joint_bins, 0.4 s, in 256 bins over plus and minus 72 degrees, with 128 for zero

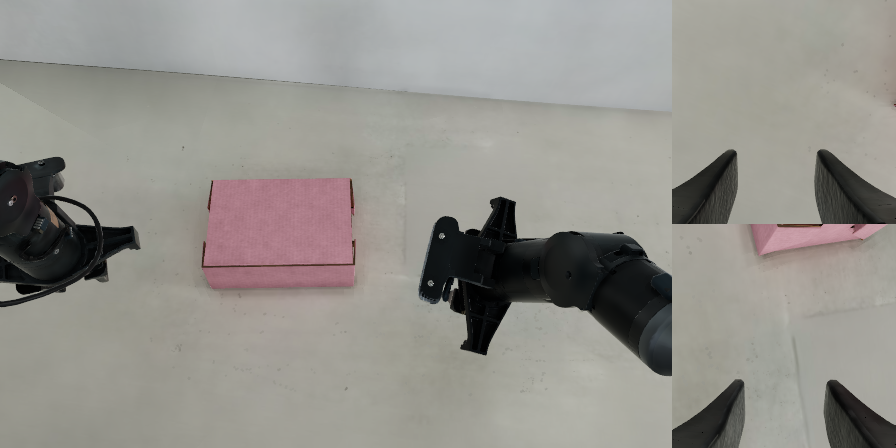R joints 22 86 -49 20 31 -76, 309 -134 132, 35 31 -88, 93 -17 32, 40. L joints -5 81 -51 5 57 -28, 264 295 144, 14 7 -99, 36 -93 -1, 39. Camera 21 -21 713, 51 5 -86, 9 -100 0

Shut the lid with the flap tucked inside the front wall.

128 128 128 128 128 128 107 128 128 128 128 128 128 102
